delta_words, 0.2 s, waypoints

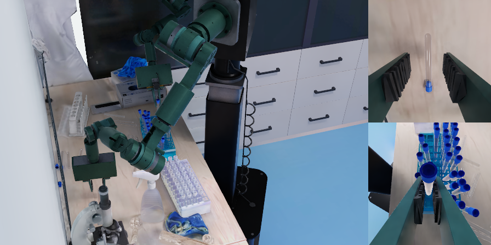R -113 1198 1705, 14 78 -61, -97 0 -23, 11. L -323 1294 1301, -3 99 16, 98 0 18, 39. Base. Head 12 65. Camera 1352, 0 61 80, 100 0 0

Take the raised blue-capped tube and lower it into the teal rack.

R left 1 down 9 away 1 tipleft 1 close 11 L left 1 down 6 ccw 1 close 13 E500500
